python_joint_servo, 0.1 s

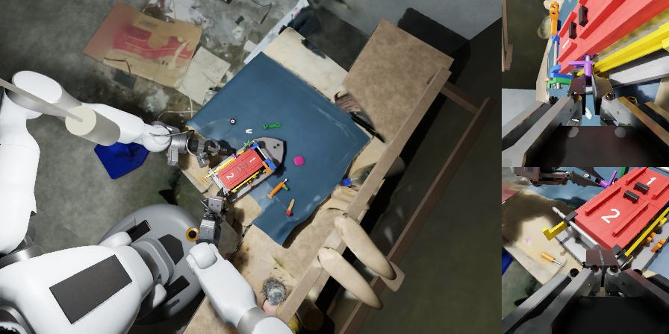R joints 20 67 -111 111 89 19 43, 403 64 67, 56 55 -63, 70 -71 0, 0. L joints -2 -31 87 -92 5 -6 -22, 514 162 60, 66 -62 -44, -53 4 -85, 10. Camera 463 -40 1087, 8 11 -99, 81 -59 0
right.servo_j([0.353, 1.177, -1.932, 1.940, 1.554, 0.332, 0.751])
right.gripper.move(0.000)
left.servo_j([-0.036, -0.549, 1.521, -1.609, 0.085, -0.105, -0.389])
left.gripper.move(0.010)

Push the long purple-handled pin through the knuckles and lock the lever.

left.servo_j([-0.036, -0.548, 1.520, -1.651, 0.076, -0.024, -0.387])
left.gripper.move(0.000)
